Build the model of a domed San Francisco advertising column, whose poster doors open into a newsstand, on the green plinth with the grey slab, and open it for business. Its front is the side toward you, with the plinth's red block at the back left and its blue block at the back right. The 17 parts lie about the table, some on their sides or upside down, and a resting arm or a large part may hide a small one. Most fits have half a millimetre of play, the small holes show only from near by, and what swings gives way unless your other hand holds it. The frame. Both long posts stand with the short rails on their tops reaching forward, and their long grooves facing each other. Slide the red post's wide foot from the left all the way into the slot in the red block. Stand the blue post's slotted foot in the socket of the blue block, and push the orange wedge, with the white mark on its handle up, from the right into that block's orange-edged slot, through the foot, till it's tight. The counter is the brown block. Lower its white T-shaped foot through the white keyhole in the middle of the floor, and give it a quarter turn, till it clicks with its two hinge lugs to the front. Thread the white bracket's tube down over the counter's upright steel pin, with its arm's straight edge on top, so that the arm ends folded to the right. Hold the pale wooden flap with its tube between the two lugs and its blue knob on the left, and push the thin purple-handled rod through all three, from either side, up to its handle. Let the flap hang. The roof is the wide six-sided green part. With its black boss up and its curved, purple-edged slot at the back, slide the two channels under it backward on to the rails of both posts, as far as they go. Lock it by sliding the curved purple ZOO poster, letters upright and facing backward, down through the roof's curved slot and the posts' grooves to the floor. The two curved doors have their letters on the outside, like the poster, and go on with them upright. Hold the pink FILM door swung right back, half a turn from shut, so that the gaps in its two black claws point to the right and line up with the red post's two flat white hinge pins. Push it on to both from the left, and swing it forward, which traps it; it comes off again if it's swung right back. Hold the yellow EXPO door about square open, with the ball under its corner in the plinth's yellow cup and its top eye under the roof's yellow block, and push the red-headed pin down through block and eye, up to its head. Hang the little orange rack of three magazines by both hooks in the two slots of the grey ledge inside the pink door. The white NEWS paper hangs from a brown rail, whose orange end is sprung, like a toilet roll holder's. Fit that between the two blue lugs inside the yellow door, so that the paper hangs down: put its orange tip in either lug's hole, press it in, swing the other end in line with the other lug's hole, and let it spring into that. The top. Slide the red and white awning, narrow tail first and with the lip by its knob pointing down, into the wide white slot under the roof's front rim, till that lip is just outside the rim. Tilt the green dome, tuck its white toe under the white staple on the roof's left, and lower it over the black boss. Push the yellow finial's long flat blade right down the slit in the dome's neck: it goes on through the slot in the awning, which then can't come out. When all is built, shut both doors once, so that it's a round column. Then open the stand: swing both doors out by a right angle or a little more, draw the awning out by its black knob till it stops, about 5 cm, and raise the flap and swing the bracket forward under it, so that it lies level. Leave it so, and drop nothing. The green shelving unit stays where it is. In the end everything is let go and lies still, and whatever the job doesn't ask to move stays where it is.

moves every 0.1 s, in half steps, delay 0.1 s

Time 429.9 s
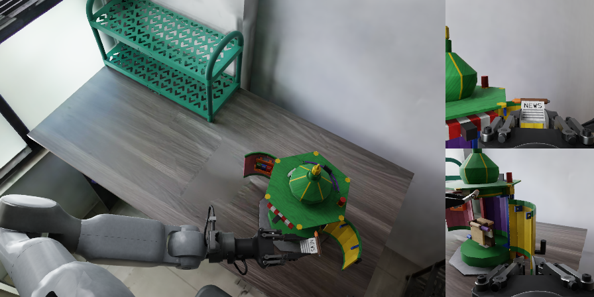C559 R575734286511521597599501488014e618660162 L552719314600499500500503400035e401673306

L507556519
L531534515
L551518512
L554508509e539546488
L540510510e528536487
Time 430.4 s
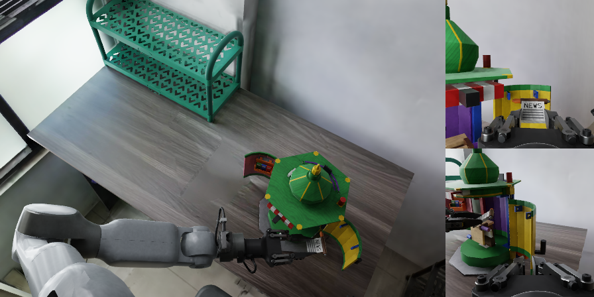C559 R575734286511521597599501488014e618660162 L560728317600500500500503400035e408681305

L532504509
L525500506
L523494506
L519496505
Re494502491 L517496505
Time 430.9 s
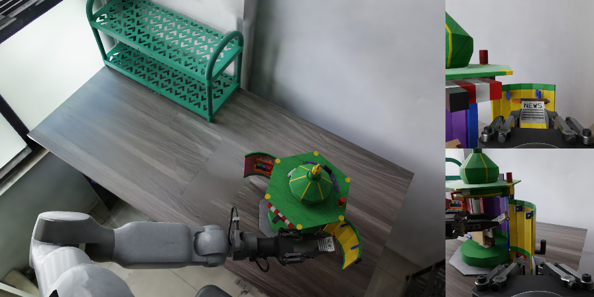C559 R575734286511521597599501488014e618660162 L567729318600500500500502400035e413687304

Re494502491 L517496503
L517496503
L517496503
L511496502
L504496501
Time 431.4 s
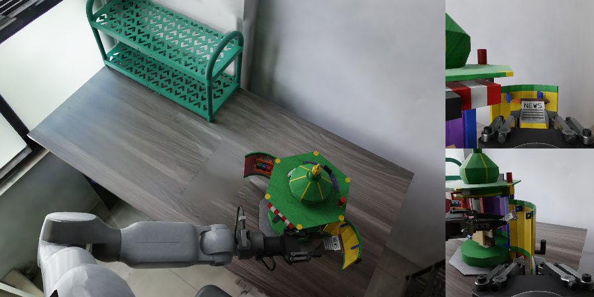C559 R575734286511521597599501488014e618660161 L570729319600499500500502400035e416688304

L502496500
L502496500
L502496500
L502496500
L502496500
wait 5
L505500503500498500490
L511500504
L513500504500496500490
L513500508
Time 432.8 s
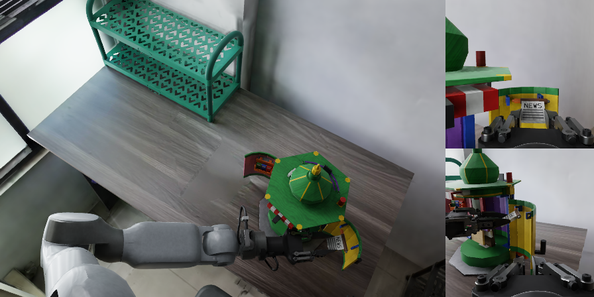C559 R575734286511521597599501488014e618660161 L572729319600499501501503400035e417689304

L507502503
L501502504
L499504504
L498502502
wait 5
L498504502502498498490
L497506505
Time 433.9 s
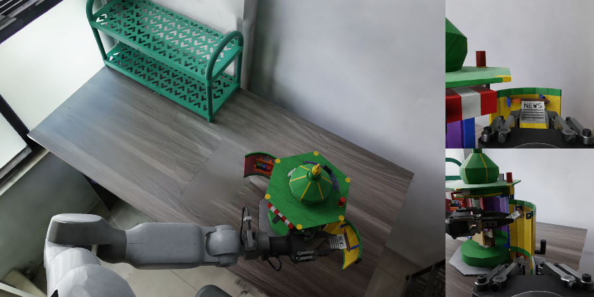C559 R575734286511521597599501488014e618660161 L573729320600499503503503400035e418690304

L498508502
L500504500
hold
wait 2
L499502504498498502490
L497500509499496504490
